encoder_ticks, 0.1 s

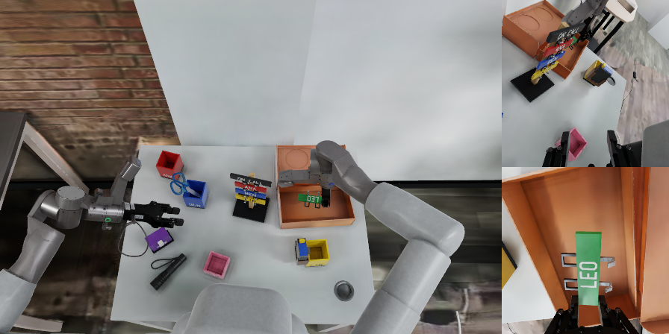R joints 107 35 -127 -82 29 46 67, 463 -258 93, -4 -18 -98, 99 -15 -1, 24. L joints -35 87 34 -112 -84 47 -54, 339 180 269, 7 -88 -46, -76 -35 55, 47. Camera 15 -21 1214, 45 1 -89, 2 -100 0
3266,2442,606,1114,2373,2571,2814,24,1646,3043,2440,773,1088,2581,1430,47

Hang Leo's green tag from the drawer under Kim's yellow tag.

3360,2481,596,1099,2374,2427,2860,0,1646,3043,2440,773,1088,2581,1430,48
